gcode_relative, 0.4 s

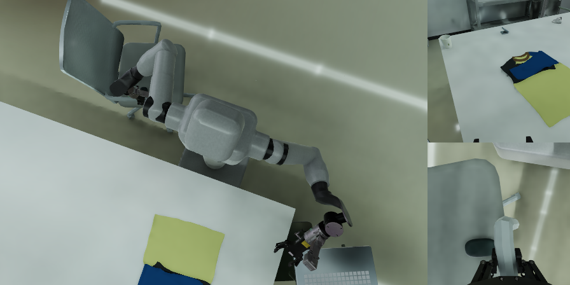R -143 -492 -78, -14 14 -98, 98 18 -12, 26. L 361 426 268, 75 -35 -56, -40 -92 3, 71. Camera 198 63 1367, -16 -6 -99, -34 94 0

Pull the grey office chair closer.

T1 G91 G1 X36.7 Y-29.7 Z0.2 A-1.5 B-3.5 C-3.3 S0.0
